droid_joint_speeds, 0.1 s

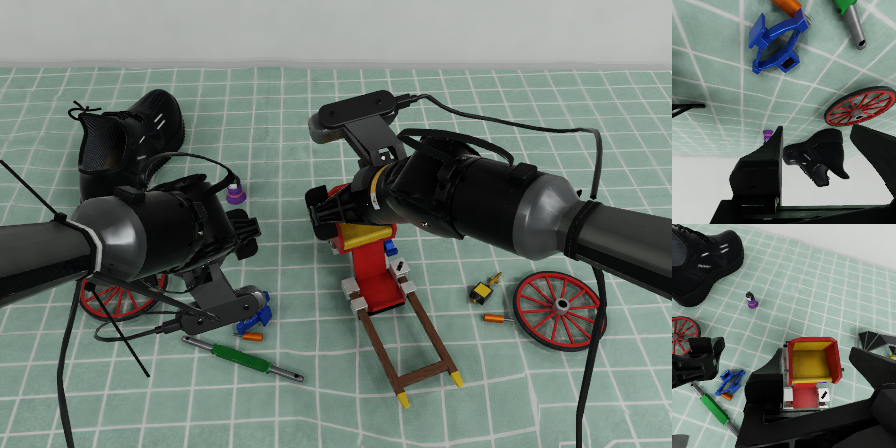R joints 42 111 -89 -27 34 40, 426 16 114, 60 21 -77, 34 -94 1, 95. L joints -27 100 -59 45 39 98, 381 214 70, 49 24 -84, -39 92 4, 83. Camera 12 52 577, 63 -1 -77, -1 -100 1

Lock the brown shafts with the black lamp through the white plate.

[-0.08, -0.30, 0.24, 0.21, 0.33, 0.14, 0.11, 0.00, 0.00, 0.00, 0.00, 0.00, 0.00, 0.18]
